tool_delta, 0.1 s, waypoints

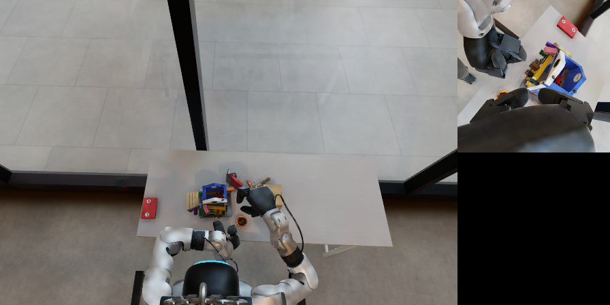R 58 902 262, -59 81 -1, -49 -35 80, 13, tips -19 79 127, -19 96 121, -51 43 53. L -28 1004 228, -35 7 93, 6 100 -5, 0, tips 18 80 120, 12 81 120, 47 33 51. Camera 1110, 1 89 45, 100 -2 0

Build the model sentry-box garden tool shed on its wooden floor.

R479485495489504507505t500500500i500500500 L501498502501501499500t500500500
